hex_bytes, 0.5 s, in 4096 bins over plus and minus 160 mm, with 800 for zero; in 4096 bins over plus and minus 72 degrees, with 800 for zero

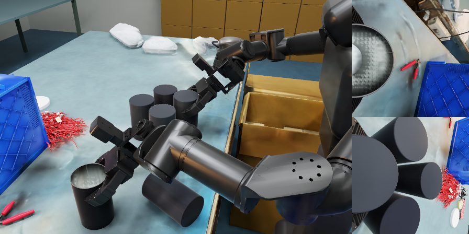R 14 555 940, -76 65 -8, -11 -1 99, 87. L -231 562 546, -76 64 -11, -15 0 99, 94. Camera 663, 0 53 85, 100 1 0

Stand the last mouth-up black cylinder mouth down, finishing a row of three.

79C80F8648007F68080008277F87F5800800800346
